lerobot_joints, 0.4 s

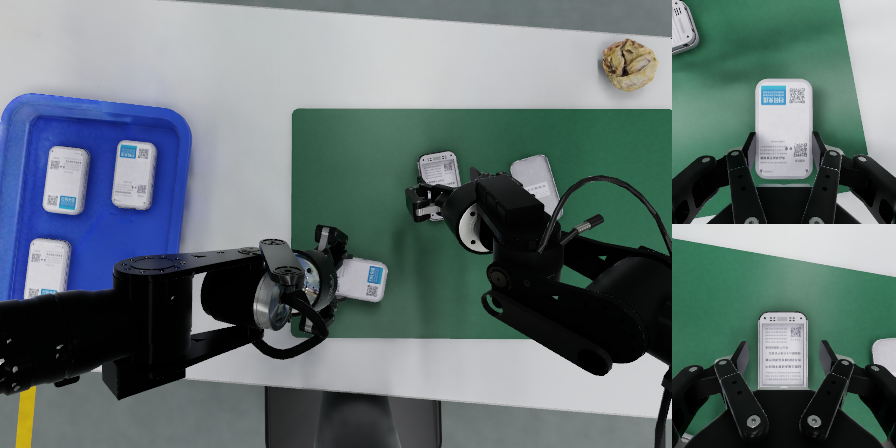R joints 53 -8 -11 59 -68 8 -33, 388 -122 45, 42 9 -90, 21 -98 0, 75. L joints -61 2 25 -72 -51 26 12, 237 26 42, -4 -34 -94, -99 13 0, 59. Camera 307 31 695, 1 1 -100, 4 -100 -1
{"right_j1.pos": 53.0, "right_j2.pos": -7.9, "right_j3.pos": -11.0, "right_j4.pos": 59.2, "right_j5.pos": -68.2, "right_j6.pos": 8.1, "right_j7.pos": -32.9, "right_grip.pos": 86, "left_j1.pos": -60.8, "left_j2.pos": 1.6, "left_j3.pos": 24.6, "left_j4.pos": -72.4, "left_j5.pos": -50.7, "left_j6.pos": 25.8, "left_j7.pos": 11.5, "left_grip.pos": 68}

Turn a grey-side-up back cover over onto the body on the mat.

{"right_j1.pos": 51.1, "right_j2.pos": -5.2, "right_j3.pos": -11.6, "right_j4.pos": 53.3, "right_j5.pos": -68.8, "right_j6.pos": 7.9, "right_j7.pos": -29.4, "right_grip.pos": 86, "left_j1.pos": -59.2, "left_j2.pos": -0.3, "left_j3.pos": 25.2, "left_j4.pos": -68.4, "left_j5.pos": -50.0, "left_j6.pos": 24.1, "left_j7.pos": 12.2, "left_grip.pos": 60}
